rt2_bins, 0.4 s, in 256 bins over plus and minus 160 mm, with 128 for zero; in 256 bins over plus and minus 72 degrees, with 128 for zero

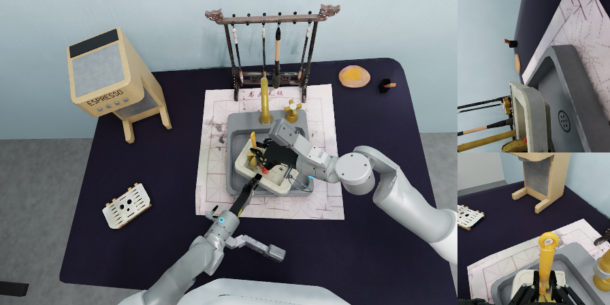R 396 38 225, 39 80 -46, 90 -44 1, 11. L 332 40 114, 82 -45 -35, -31 17 -94, 23. Camera 156 -4 860, 33 17 -93, 7 -99 -16

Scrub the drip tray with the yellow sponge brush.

0 129 127 151 128 128 128 255 128 128 128 128 128 128 255
